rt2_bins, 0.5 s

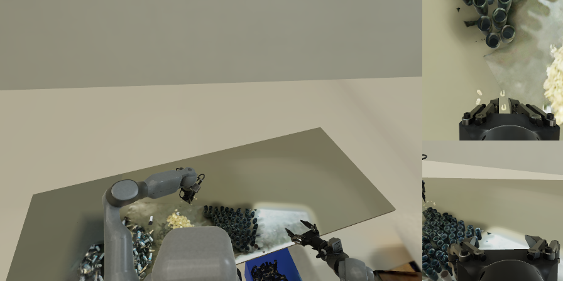R 290 -458 238, 75 31 -58, 37 -93 -1, 89. L 523 52 38, -1 0 -100, -82 57 0, 19. Camera -46 -69 1236, 67 -2 -75, -4 -100 -1

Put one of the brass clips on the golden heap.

0 128 128 128 128 128 128 0 127 128 127 128 128 128 204
